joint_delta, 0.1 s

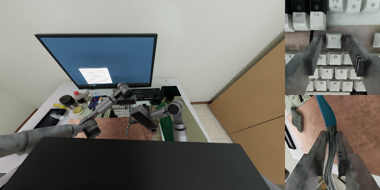R joints 119 -113 -106 -99 27 108 54, 350 76 151, 8 68 -73, -25 -69 -68, 10. L joints -122 -106 135 -77 -7 106 -54, 550 137 18, 12 1 -99, 9 -100 0, 28. Torso joints 568. Base. Head 0 50. Camera 145 -3 666, 66 1 -75, 3 -100 1

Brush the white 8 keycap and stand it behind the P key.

R500500500500500500500490 L502501501501501497500501 B500500500
